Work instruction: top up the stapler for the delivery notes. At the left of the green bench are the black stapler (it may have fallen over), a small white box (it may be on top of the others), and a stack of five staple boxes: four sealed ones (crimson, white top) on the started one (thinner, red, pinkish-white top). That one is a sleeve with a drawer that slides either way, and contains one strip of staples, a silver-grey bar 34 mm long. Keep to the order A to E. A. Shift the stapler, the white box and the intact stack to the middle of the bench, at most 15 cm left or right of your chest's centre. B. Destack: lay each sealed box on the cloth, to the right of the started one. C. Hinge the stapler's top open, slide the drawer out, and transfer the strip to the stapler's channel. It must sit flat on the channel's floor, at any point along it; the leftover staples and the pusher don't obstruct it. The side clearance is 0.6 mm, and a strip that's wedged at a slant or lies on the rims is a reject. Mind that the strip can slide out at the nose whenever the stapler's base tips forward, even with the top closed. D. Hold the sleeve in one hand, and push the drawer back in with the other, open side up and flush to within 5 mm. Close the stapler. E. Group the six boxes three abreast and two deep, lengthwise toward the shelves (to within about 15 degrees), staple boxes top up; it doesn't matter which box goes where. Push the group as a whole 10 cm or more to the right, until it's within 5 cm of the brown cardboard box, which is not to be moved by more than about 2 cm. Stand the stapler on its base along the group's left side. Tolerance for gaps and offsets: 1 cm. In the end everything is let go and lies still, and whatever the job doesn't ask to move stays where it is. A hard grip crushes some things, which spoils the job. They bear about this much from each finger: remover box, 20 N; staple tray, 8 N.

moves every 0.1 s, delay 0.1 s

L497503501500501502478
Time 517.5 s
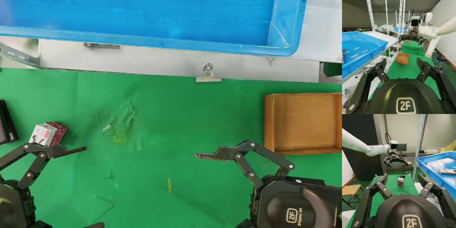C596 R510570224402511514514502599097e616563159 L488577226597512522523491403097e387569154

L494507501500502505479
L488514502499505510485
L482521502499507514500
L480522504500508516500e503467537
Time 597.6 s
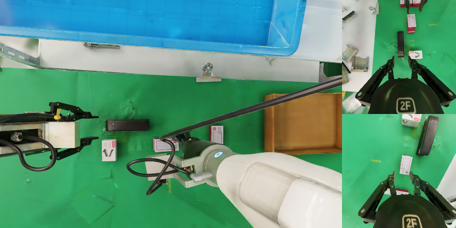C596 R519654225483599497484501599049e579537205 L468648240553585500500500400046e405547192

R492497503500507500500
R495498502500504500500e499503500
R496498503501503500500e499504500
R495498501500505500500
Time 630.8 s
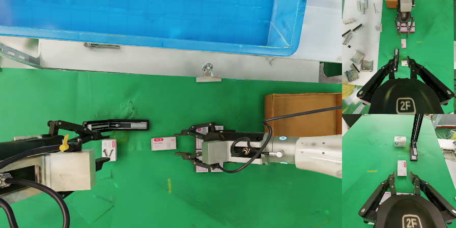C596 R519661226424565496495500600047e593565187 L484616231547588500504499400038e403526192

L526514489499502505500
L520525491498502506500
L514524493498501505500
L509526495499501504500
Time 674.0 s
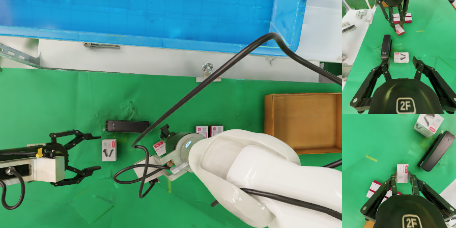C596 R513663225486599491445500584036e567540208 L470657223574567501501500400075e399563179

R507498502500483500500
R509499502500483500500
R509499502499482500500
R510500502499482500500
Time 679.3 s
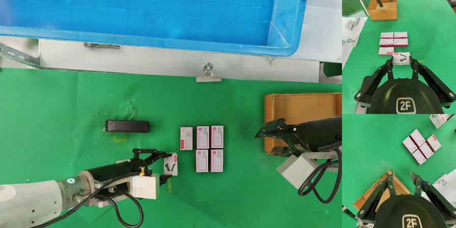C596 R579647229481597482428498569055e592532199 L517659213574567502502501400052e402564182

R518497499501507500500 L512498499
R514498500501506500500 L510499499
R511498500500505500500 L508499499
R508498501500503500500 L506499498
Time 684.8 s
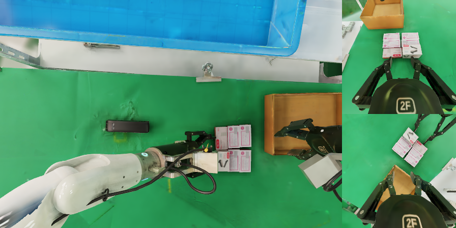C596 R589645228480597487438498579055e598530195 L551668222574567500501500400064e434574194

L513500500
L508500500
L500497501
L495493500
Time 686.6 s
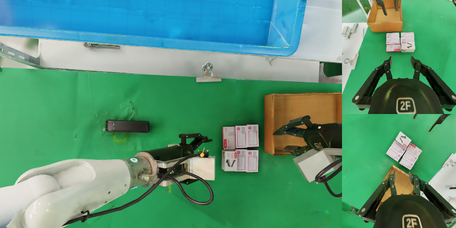C596 R587647230480597489448499585038e599530194 L541656221572570500501500400064e423563196

R495506509501509498484 L467485501500501503500
R495506508500509498484 L467484501499501504500
R493507509500510498484 L468483500499501504500
R495505506500506499486 L478489500
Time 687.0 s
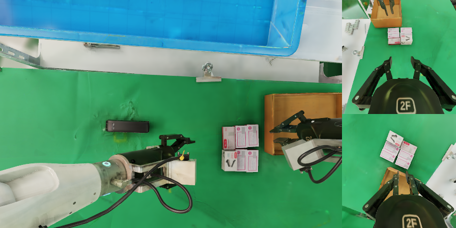C596 R585650234481598492462500592017e600530194 L528649221568573499499499400064e414554196

R496505505500506499489 L477490499499500502500
R494507506500509499491 L472486498499501502500
R492508507500509498494 L468483502499501503500
R496506504500506499500 L479489501
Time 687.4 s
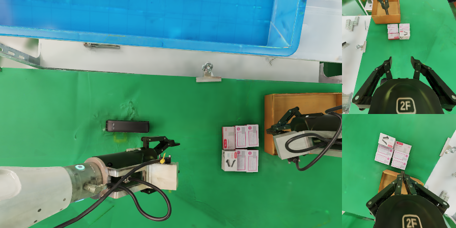C596 R583651236482598494472500596001e600530194 L518645220566575497498498400064e409549194

R495505505501505499500 L478492502499500502500
R494507507500509498500 L470493501499500503500
R493507509500510498500 L465491505500500503500
R495505506500506499500 L478494504
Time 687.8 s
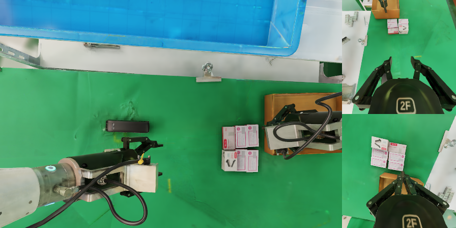C596 R581654240484599497486500599000e599531194 L505641221563578496497497400064e403544191

R496507503500504499500 L477497505501499503500
R496509505500507499500 L470498504501499504500
R494510505500507499500 L463499505501499504500e484497487
R496507503500504499500 L475500503e489501490
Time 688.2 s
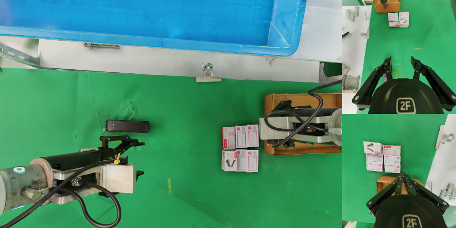C596 R579657242485599499495500600000e597532195 L494640222559581497498498400064e399541188

R498509501500501499500 L475500504501498503500
R499513500500501499500 L469499503501498504500
R499516500500502500500 L463499505502499504500
R499511500 L475500503501499503500
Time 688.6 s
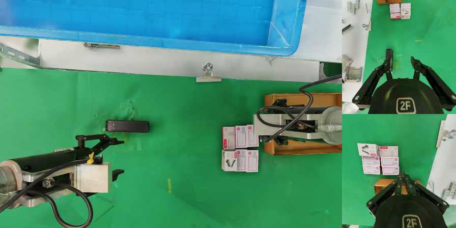C596 R579661242486599500498500600000e596534196 L482640223555583500499500400064e394540184

R498510500 L475499504500499503500
R497511501 L469498504500500503500
R497513500 L463499505500499503500
R497509501 L476499503
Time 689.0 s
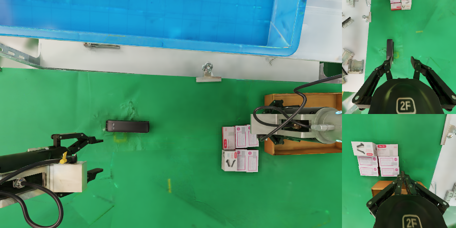C596 R579665242486599500498500600000e596536196 L471640224552586500500500400064e392538181

R497506500 L477498504500499502500
R497504501 L470497505500500503500
R497505500 L464498506500500504500
R497504501 L477498503
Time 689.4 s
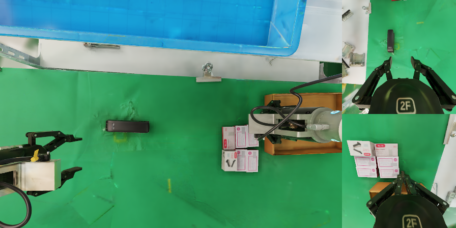C596 R579667242486599500498500600000e595538196 L457639226548588500500500400064e390536179

R498502499 L477498503500499502500
R497500499 L469498504500499503500
R498500499 L465499506500499504500
R500500498 L472499504500500503500
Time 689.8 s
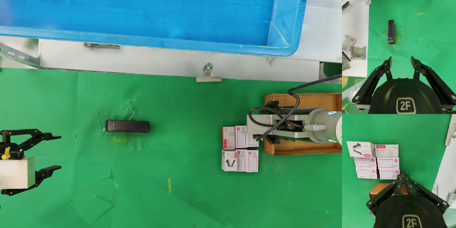C596 R578668242486599500498500600000e595538196 L446639227544590501500501400064e389535178

R500500496 L478499502500500502500
R501500495 L489500501
R501500495 L496500500
R501500496
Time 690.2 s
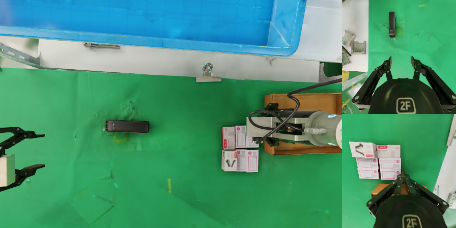C596 R578668240486599500498500600000e597538195 L440639228542591501500501400064e389534178

R500500497
R500497501
R501494503
R497484505
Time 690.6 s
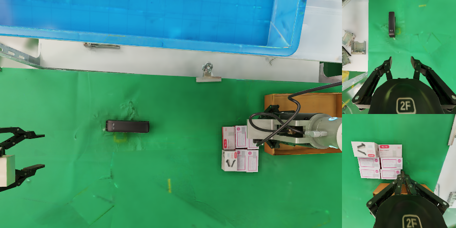C596 R578667239486599500498500600000e598536195 L440639228542591501500501400064e389534178

R492476505
R479479504500500501540
R470486501499500502540
R471491500500499502540
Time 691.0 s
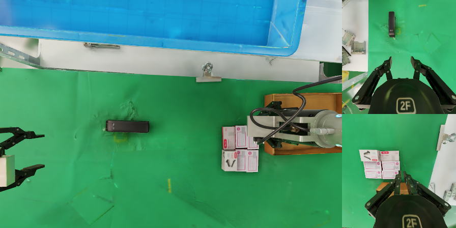C596 R571659241485599499499500600028e597532196 L440639228542591501500501400064e389534178

R471494500500500502528
R468496500500500502515
R463496501500500502506 Le501494502
R475497501 Le501494502
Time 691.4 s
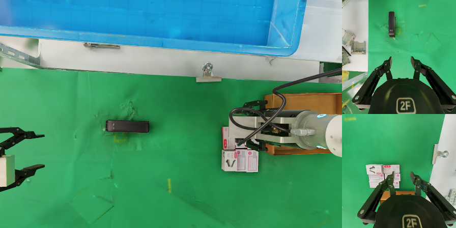C596 R558657240482598499500501600055e594529198 L440639227542591500500500400064e389534178

R476497501501499501500 L501500502
R470497501500500502500
R462496501500499503500
R473496502
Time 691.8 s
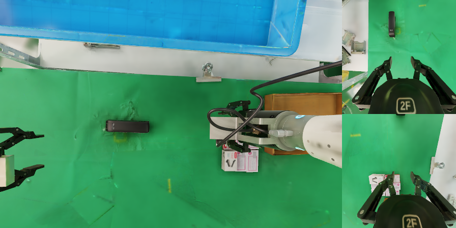C596 R549656240480598499500501600055e591528200 L440639228542591501500501400064e389533178

R473496501501500502500
R467496502
R462496501500499502500
R475497501
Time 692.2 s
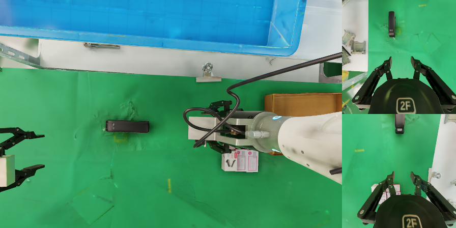C596 R536654240478597500501500600055e586528202 L440639228542591501500501400064e389533178

R475497501500500502500
R467497501500501503500e489504505
R460496501501500503500
R474499498
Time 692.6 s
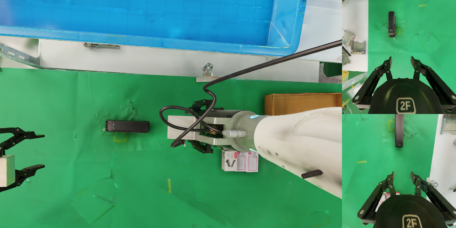C596 R523653241474597500503500600055e580528205 L440639228542591501500501400064e389533178

R474500499500500502500
R468500501 Le502495502
R461500500500500503500 Le502495502
R473500499e490508503
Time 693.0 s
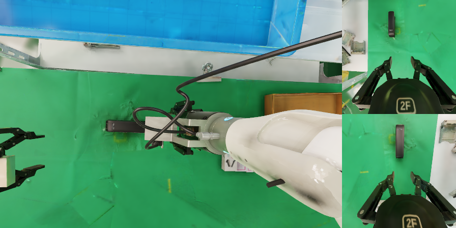C596 R511653240472596501503500600055e574529207 L440639228542591501500501400064e389532178

R478500499
R477501499500500501500
R475500498500500502500
R480500499
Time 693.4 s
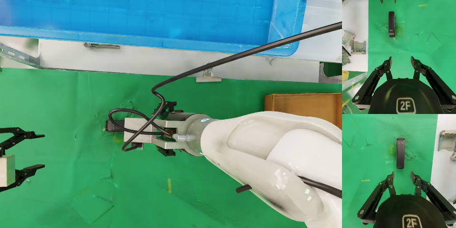C596 R503653240470596501503500600055e570531208 L440639228542591501500501400064e389532179

R484500500500500502500
R486500500e496508501
R489501499
R490501498
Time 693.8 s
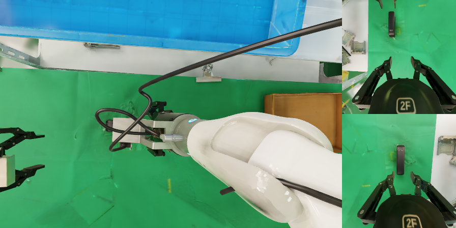C596 R497653240469595501503500600055e567532208 L440639228542591501500501400064e389531179

R492500499
R492500499
R491500499500501501500
R493500499e499507500
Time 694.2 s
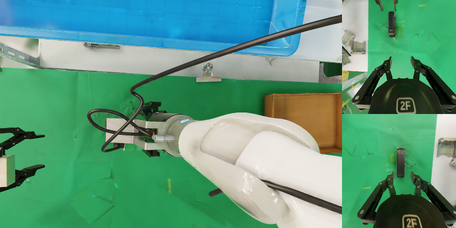C596 R495653240469595501504500600055e565533209 L440639228542591501500501400064e389531179

R496501498e500507500
R499501498
hold
hold
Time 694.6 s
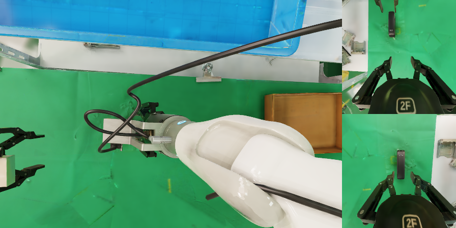C596 R493653240468595502504500600055e565535209 L440639228542591501500501400064e389531179

hold
R498506498499500501495
R497510498500500501495
R494520497
R492528497500500501500
R493529497
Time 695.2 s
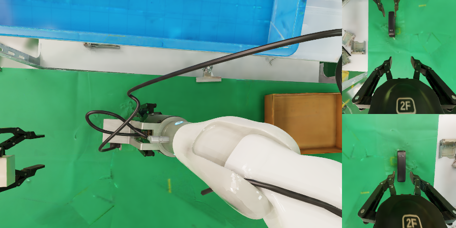C596 R491660239466594501504500600051e564539208 L440639228542591501500501400064e389531179

R494525499
R496517500e495518497
R498510499e498514497
R498504500500499500491
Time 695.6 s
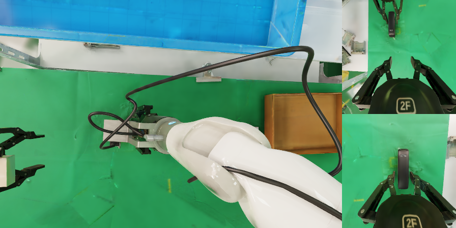C596 R490667239466594501505500600051e562546207 L440639228542591501500501400064e389531179

R498501500500499500491
R499500499500500501482
R499500499500500501482
R499500500500500500486
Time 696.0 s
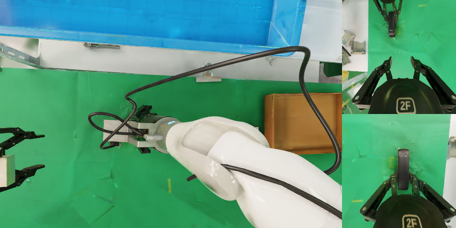C596 R490668239466594501504500600036e561547207 L440639228542591501500501400064e389531179

R498499500500500500492
R499500499500500500492
R500500500500500500492
R501497501
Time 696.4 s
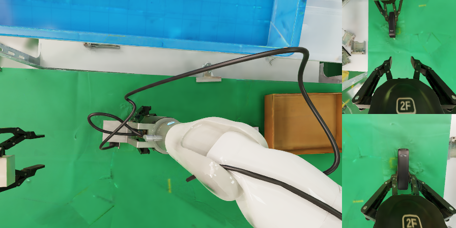C596 R489668238466594501504500600033e562547207 L440639228542591501500501400064e389531179

R502494501
R506490498500494500490
R510487496500489499490
R515487496500486499490
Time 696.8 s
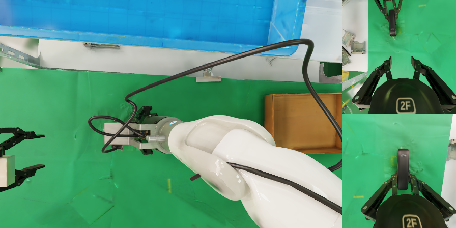C596 R492665237467594498495500600033e562546207 L440639228542591501500501400064e389531179

R517489495500484499490
R521493493499484499490
R522495492499483499490
R522497492500483499490
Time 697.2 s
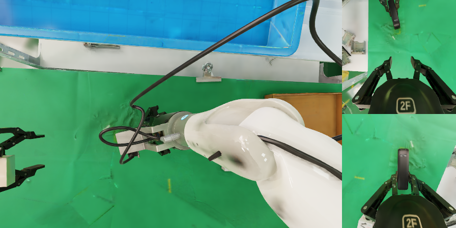C596 R500662235470595491472500596033e563544208 L440639228542591501500501400064e389531179

R522498492500483500490
R524499492500483500490
R525500491500483499490
R524500490501483499490
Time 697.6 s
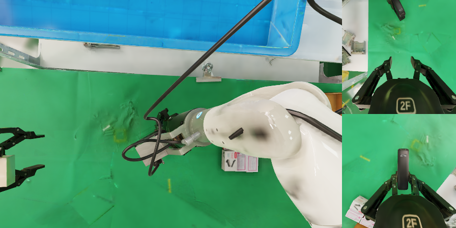C596 R512662232475595483444500583033e563544208 L440639228542591501500501400064e389531179

R523500491501483499490
R526500492501483499490
R527500493501483499490
R527500492500482498490
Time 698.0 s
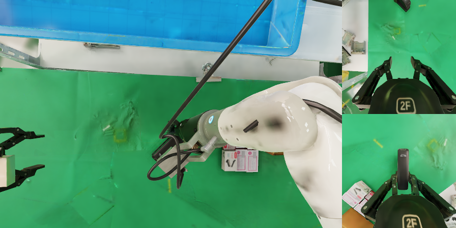C596 R522662229480596479424498565033e563544207 L440639228542591501500501400064e389531179

R528500492500482498490
R524500493500482499490
R525501494501483499490
R522501495501483498490
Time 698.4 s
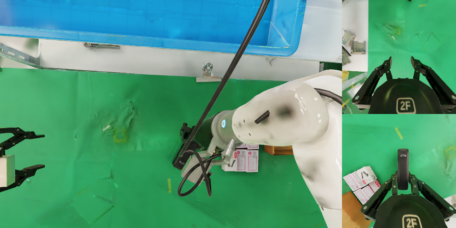C596 R532662226488596476409499542033e563544208 L440639228542591501500501400064e389531179

R520500497501482499490
R519500498501482499490
R519501498501482499490
R519501498501482499490
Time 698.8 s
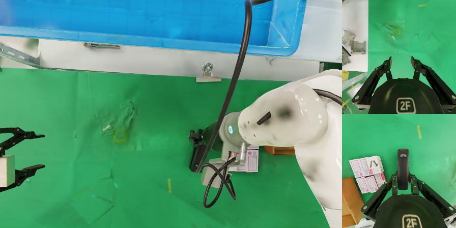C596 R539663226494597475402499519033e563543208 L440639228542591501500501400064e389531179

R518501498500484499490
R512501499500491499490
R508503499500495499490
R508505498500494500490
